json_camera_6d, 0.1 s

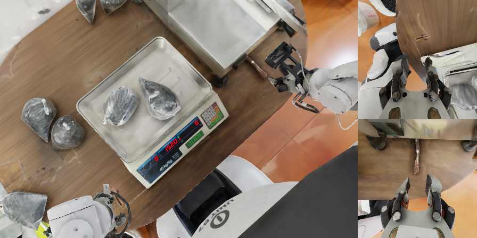R 306 -137 850, -34 -28 90, 72 -69 6, 41. L -174 236 712, 0 18 98, -34 -92 17, 38. Camera 875, 0 -18 -98
{"right": {"position": [0.306, -0.137, 0.850], "rotation": [-0.600, -0.669, -0.438, 0.723, -0.688, 0.061], "gripper": 0.041}, "left": {"position": [-0.174, 0.236, 0.712], "rotation": [-0.939, 0.340, -0.059, -0.345, -0.923, 0.169], "gripper": 0.038}}

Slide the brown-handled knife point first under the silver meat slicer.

{"done": true}
